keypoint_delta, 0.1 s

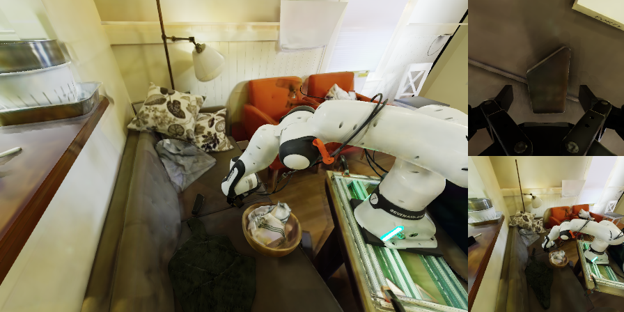R 26 886 674, 0 100 0, 75 0 66, 84. Camera 900, 0 61 79, 100 0 0

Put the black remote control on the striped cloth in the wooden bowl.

R500504503502499501495500495
